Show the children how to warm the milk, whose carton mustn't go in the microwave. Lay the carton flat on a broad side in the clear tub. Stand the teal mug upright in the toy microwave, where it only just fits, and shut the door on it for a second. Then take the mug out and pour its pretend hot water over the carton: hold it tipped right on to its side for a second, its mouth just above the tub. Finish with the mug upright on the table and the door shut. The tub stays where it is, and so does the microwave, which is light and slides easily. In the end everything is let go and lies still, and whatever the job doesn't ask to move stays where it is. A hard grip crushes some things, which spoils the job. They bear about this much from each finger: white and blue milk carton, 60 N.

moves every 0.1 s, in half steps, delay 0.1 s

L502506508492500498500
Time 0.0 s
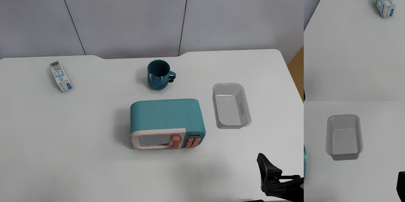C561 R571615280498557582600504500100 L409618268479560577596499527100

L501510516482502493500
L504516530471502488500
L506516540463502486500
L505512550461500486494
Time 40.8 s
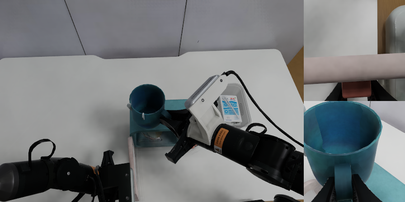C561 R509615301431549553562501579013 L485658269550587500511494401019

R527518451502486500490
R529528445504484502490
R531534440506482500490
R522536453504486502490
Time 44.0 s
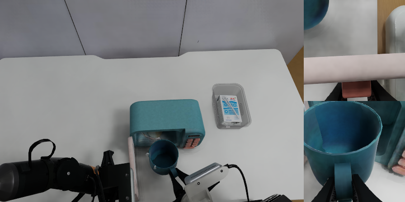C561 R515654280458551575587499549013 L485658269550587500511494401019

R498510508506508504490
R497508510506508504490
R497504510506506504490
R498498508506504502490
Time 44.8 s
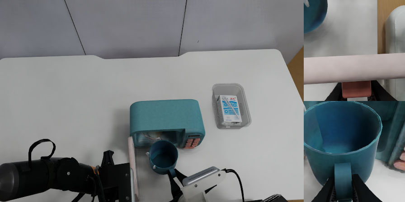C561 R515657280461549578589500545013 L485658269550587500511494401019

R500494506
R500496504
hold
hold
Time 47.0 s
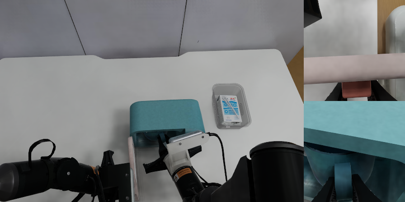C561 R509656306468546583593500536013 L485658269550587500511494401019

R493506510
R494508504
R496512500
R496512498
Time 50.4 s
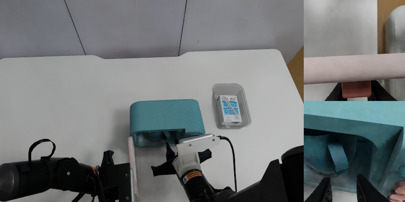C561 R516656300474555579595503530023 L485658269550587500511494401019

R521506479496500494500
R521504481496502494500
R521504481496502494500
R519504481496502494500
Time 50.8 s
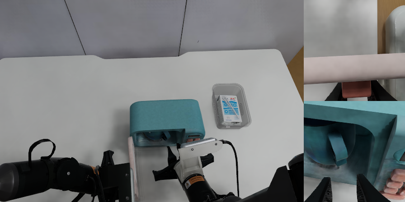C561 R517656298474556579596503529023 L485658269550587500511494401019

R517506485496500494500
R514508491496500494500
R514508495498500494500
R514508497498500494500
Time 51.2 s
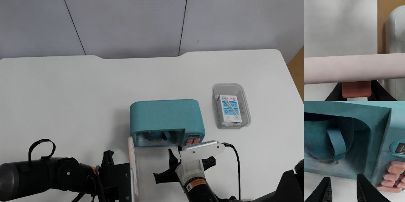C561 R517656296475557578596503528023 L485658269550587500511494401019

R512506497498500494500
R512506497498498494500
R510506497
R506504498
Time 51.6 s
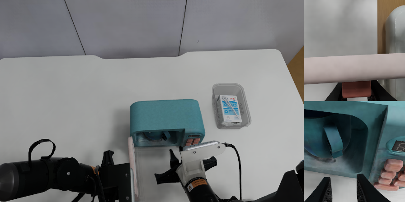C561 R519656296476558578596501529023 L485658269550587500511494401019

hold
hold
hold
R490476499502502508500
R478452501501504514500
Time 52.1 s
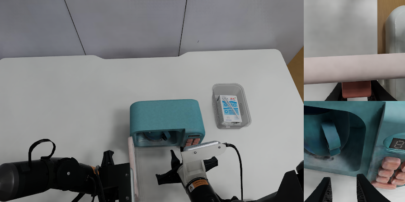C561 R519656295475558578596502529023 L485658269550587500511494401019

R474430509501506522500
R473418517503508526500
R475414521505508526500
R488418537505512524500
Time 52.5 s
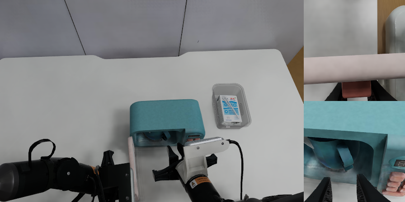C561 R515644296470554578595514527023 L485658269550587500511494401019

R499420552507516520500
R505426556507518518500
R523442555505518512500 L508500502500494500500
R543456556504518508500 L516500503502488500500
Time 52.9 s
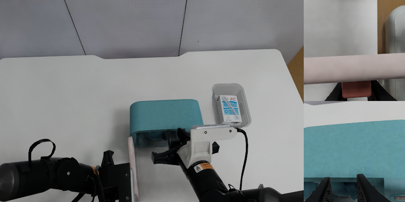C561 R516633304472549583596523519023 L486658269550587500512493401019

R553466557504516506500 L520500505502484500500
R557472555504516504500 L522502509502480500500
R561478555506514500500 L525502513502476500500
R563482553506514498500 L527504513502474500500
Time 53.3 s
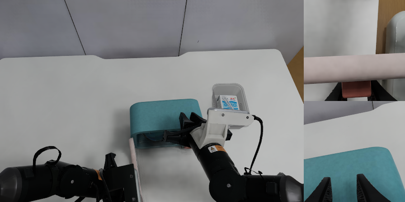C561 R525629312479547585596526509023 L489658268550587503519493402019

R561482555508512498500 L529504516502472500500
R559480559508512498500 L531504516502470500500
R555480561510510499500 L533502516502468498500
R557478559510510499500 L533502516502472496500
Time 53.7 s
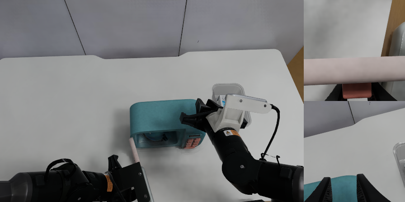C561 R536627321487545588597525501023 L493658269547588511533493406019

R559476557510510499500 L531500516502476496500
R559476555510510499500 L527500513500480496500
R561472551510510499500 L531500514500476498500
R564466549510510501500 L537502516500470498500
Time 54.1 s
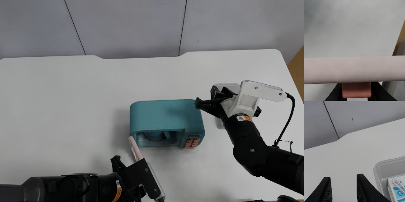C561 R549625331496541591597522495023 L498658271545587519548494413019

R540470536508506502500 L529502514500478498500
R517476523506502502500 L531502518500474500500
R501482514 L535504522500468502500
R499482510 L541504528500458502500
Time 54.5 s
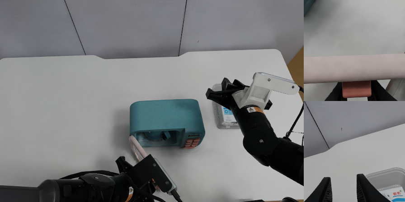C561 R554624334498540591597522493023 L504658274542587526562493422019

R499482510 L540504534502456502500
R499482510 L538504538502454502500
R500486508 L534504540502454502500
R500492504 L532504544502454502500
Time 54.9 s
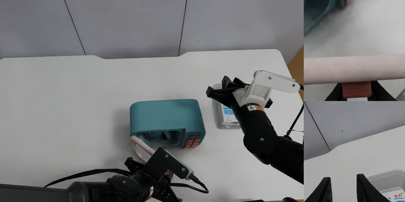C561 R554622335498539592597523493023 L510658279535587536579493439019

R500496502 L528504545502454502500
L524504547500454502500
L522504547500454502500
L517504551500454502500
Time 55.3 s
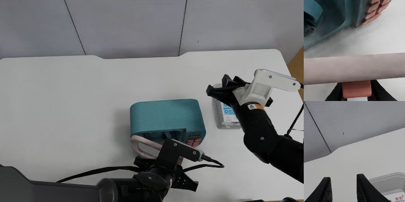C561 R554622335498539592597523493023 L517658286525587544592493461019

L511506555500454502500
L504506542500468504500
L498506538500472504500
L498506536502474504500
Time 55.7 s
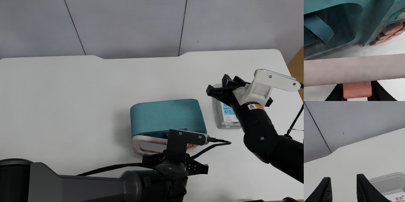C561 R554622335498539592597523493023 L520658293515587547598493482019

L496504538502474502500
L496504534502478502500
L494504532502480504500
L494504530502482504500
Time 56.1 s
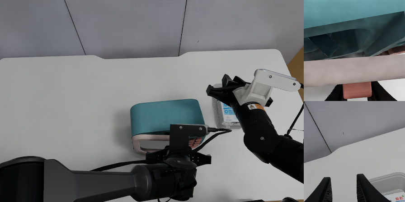C561 R554622335498539592597523493023 L521658297509587549600493495019

L493504528502482504500
L493506528502482504500
L493506524502486504500
L491506520502492504500
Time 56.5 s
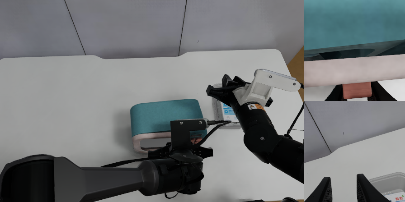C561 R554622335498539592597523493023 L521658300503587549600493505019

L491506514
L491506512
L491506512
L491506512
L491504512
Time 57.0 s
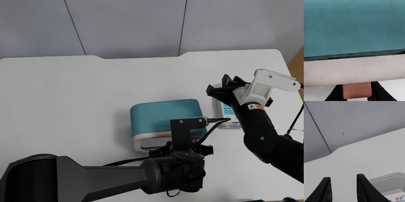C561 R554622335498539592597523493023 L521658301503587549600493506019

L492504508
L492504506
L494504504
L494504502
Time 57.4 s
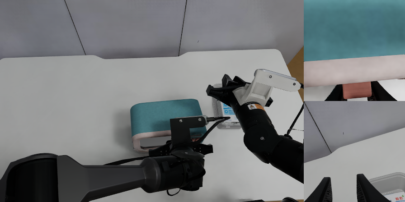C561 R554622335498539592597523493023 L521658301503587550600493507019

L496504502
L496504502
L496504500
L496504500
L498504500
L498502498
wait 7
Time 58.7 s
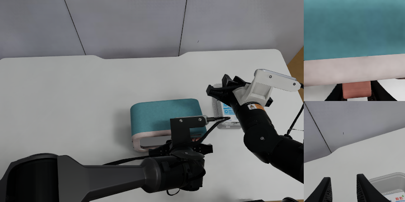C561 R554622335498539592597523493023 L521658302502586550600494506019

hold
hold
hold
hold
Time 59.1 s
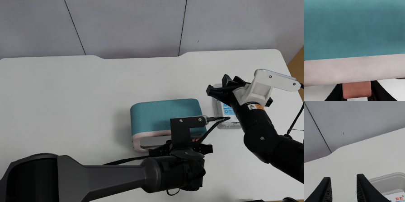C561 R554622335498539592597523493023 L521658302502586550600494506019

hold
hold
hold
hold
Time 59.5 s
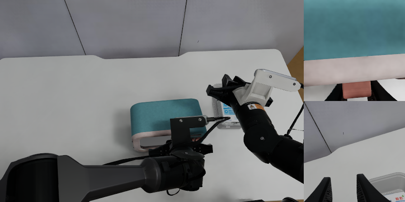C561 R554622335498539592597523493023 L521658302502586550600494506019

hold
L497502490500510500500
L497502478500518500500
L494502464500532500500
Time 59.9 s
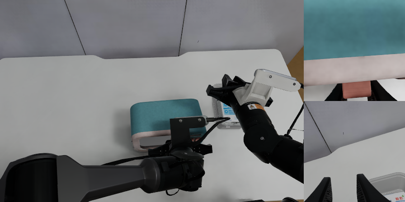C561 R554622335498539592597523493023 L521658302503586551600494504019

L495502450498542500500
L495500440498548498500
L495498438498550498500
L491498439498552496500
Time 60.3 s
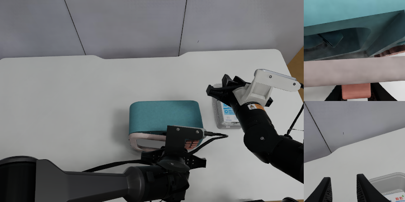C561 R554622335498539592597523493023 L517659294513586549598496481019

L493498440498552496500
L493496436498554494500
L491496433498554494500
L487496433496554494500
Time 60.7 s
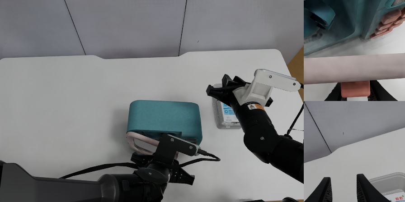C561 R554622335498539592597523493023 L512659287524587544590497456019

L487496435496554494500
L483496439496556494500
L481496443496556494500
L477496449496556494500
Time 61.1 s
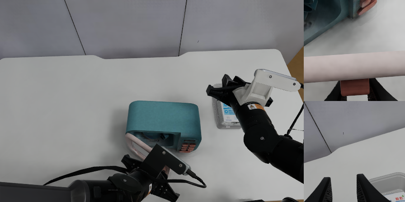C561 R554622335498539592597523493023 L505659280534587535575498434020

L474494453498554494500
R483506481498494500500 L474494457498552492500
R464512462496490500500 L476494463496548492500
R449522443492486498500 L480494469498542492500
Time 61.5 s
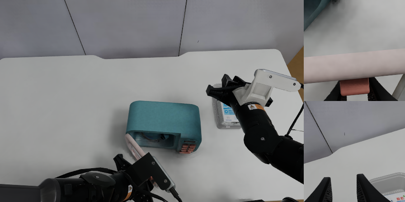C561 R551621334494538592597525496023 L498659274542588524554497416020

R449534435490484495500 L481492475498538492500
R453536434488486495500 L481492479500534492500
R455536432488486497500 L485492485500530494500
R458536430486484497500 L489490489502524494500
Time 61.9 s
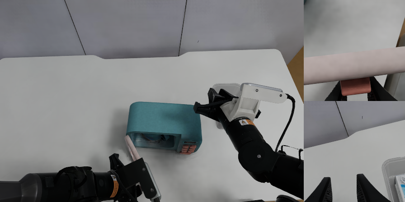C561 R541624323485543589597525504023 L493659271546588513537495407019

R461536432486484495500 L492490494502518494500
R460530430490482495500 L490490495502518494500
R458524428494480496500 L486490497502522494500
R463520434496480496500 L486488497504522494500
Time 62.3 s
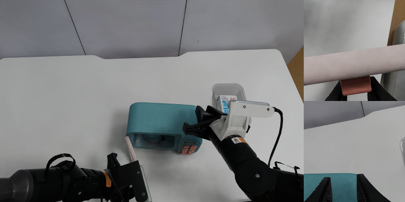C561 R532628312474547584595526514023 L490660270548588507526494404019

R465524438498480494505 L484488499504522494500
R461530438498480492505 L484488503504520494500
R459534440498480492500 L486488503504520494500
R461550446497486488500 L494488504504512494500
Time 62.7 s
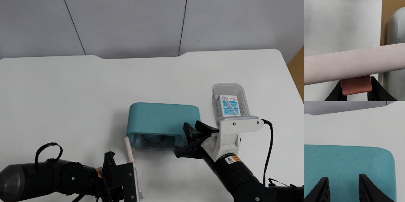C561 R524629301463547580593526527027 L486660269548588500514493401019

R465564450497490482500 L502488506504504494500
R468568456497494482500 L506488506504500494500
R479574475499500476500 L508488506504498494500
R487574489499504474500 L508488508504498494500
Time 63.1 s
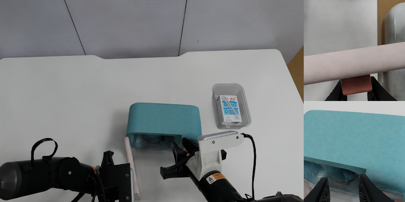C561 R517640294464554577593517531027 L485660269549587499511493401019

R488564499501504476500 L508488508504498494500
R490544501503502482500 L508488508504498496500
R498538504503502486505 L508490508
R504534504503502490505 L508490508
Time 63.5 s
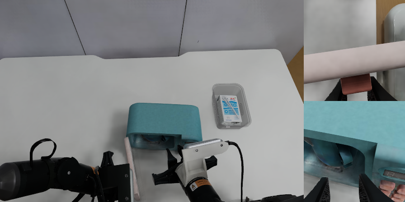C561 R515648294471557577595508530028 L485659268549587499511493401019

R508530506503502490500 L508492508
R508526506502502492500 L506494506
R510524505500500492500 L506494506
R510524505500500492500 L506494504
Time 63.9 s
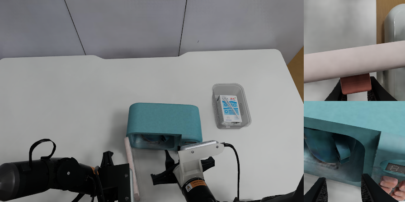C561 R515653295475558578596504528031 L485659268549587499511493401019

R512524505500500492500 L506494504
R512526503501500490500 L506496506
R512522503500500492500 L504496506
R512516501500500492500 L502498506
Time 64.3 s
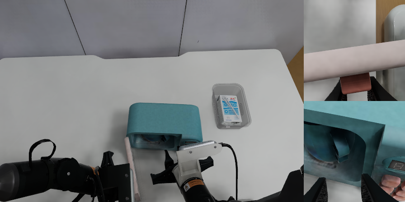C561 R516655295476558578596503528031 L485659268550587499511493401019

R512510501 L502498504
R512510501 L502498504
R512510501
R510508501
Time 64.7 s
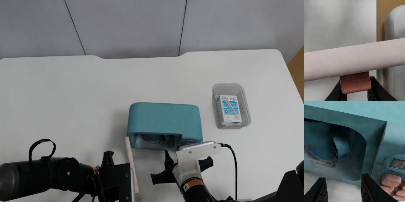C561 R516656295476558578596502528031 L486658269550587500511493401019

R510508501
R508506500
R506504500
hold
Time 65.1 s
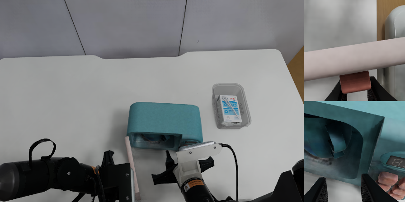C561 R517656295477559578596500528031 L486658269550587500511493401019

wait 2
R493500510504508502500
R485502519506514502500
R472500531508522504500
R466496540510528509500
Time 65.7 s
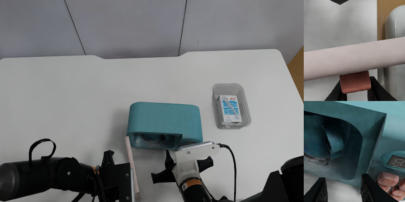C561 R515658297482558580597498523031 L486658269550587500511494401019

R476494531508522506500
R486494529508514504500
R490492530506508504500
R493492526506506504500
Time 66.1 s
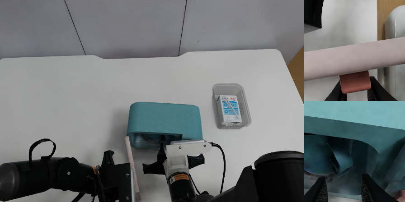C561 R513659302489555583599499514031 L486658269550587500511494401019

R485490523506500504500
R483490521506496504500
R485490519504496504500
R481492511504490504491
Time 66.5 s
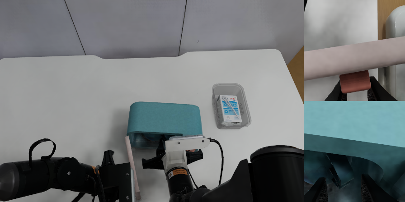C561 R512658305487554583599499516031 L486658269550587500511494401019

R478492503502484504491
R478494499502484504495
R480496497500482502495
R478494497500482504495
